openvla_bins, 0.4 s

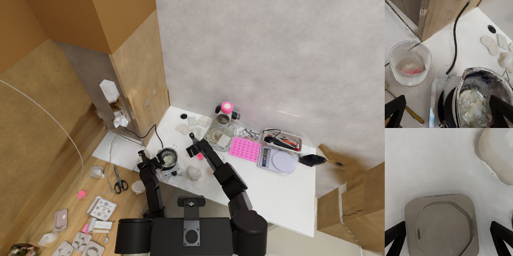R 19 144 1423, -25 21 95, 83 -46 32, 98. L -234 185 1230, -2 -30 95, 88 -45 -13, 99. Camera 1268, 1 -57 -82

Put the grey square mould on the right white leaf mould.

131 129 132 129 128 130 165 128 128 128 128 128 128 252
